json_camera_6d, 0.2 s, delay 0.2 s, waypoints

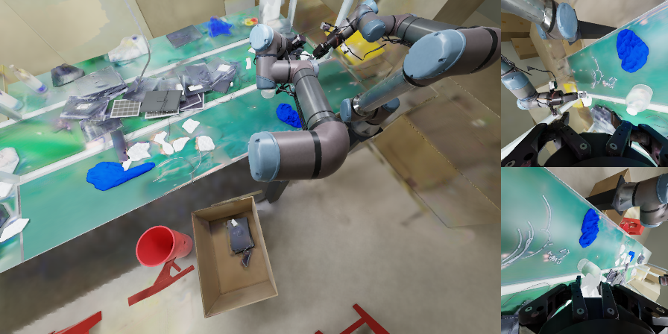R 325 -579 1013, -68 41 61, -52 31 -80, 35. L 194 -518 852, 53 -32 79, -74 29 61, 88. Camera 1728, 0 -38 -93
{"right": {"position": [0.325, -0.579, 1.013], "rotation": [0.514, 0.858, 0.003, -0.518, 0.313, -0.796], "gripper": 0.035}, "left": {"position": [0.194, -0.518, 0.852], "rotation": [0.422, 0.903, 0.084, -0.737, 0.288, 0.612], "gripper": 0.088}}

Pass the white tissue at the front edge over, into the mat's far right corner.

{"right": {"position": [0.445, -0.634, 1.144], "rotation": [0.533, 0.832, -0.152, -0.762, 0.394, -0.514], "gripper": 0.024}, "left": {"position": [0.194, -0.518, 0.852], "rotation": [0.420, 0.903, 0.084, -0.738, 0.286, 0.612], "gripper": 0.087}}
